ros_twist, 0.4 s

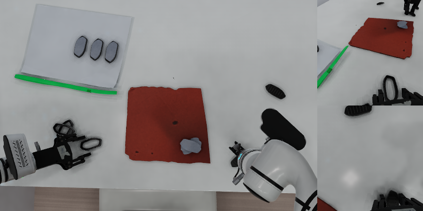R 226 -293 13, 1 0 -100, -69 -72 -1, 31. L 236 139 19, 25 -63 -74, -93 -37 0, 42. Camera 282 -191 843, 9 14 -99, 3 -99 -14

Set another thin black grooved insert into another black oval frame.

right_twist: {linear: {x: -0.001, y: 0.000, z: -0.001}, angular: {x: 0.00, y: 0.00, z: -0.02}}
right_gripper: {position: 0.016}
left_twist: {linear: {x: 0.000, y: 0.000, z: -0.002}, angular: {x: 0.00, y: 0.00, z: 0.00}}
left_gripper: {position: 0.021}
